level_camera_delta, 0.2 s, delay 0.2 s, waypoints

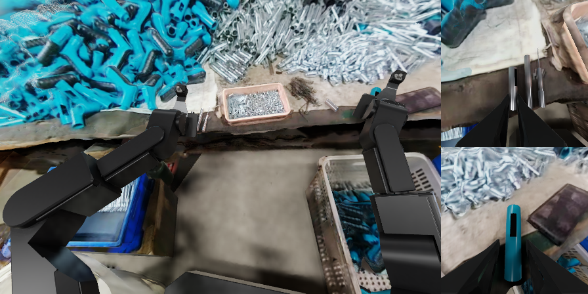R 427 536 431, 37 63 68, 88 1 -48, 46. L -145 535 391, 9 85 53, 99 0 -17, 12. Camera 1149, -7 86 50, 100 8 0

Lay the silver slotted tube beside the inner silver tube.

R501508498499499500457 L499503499499499500513
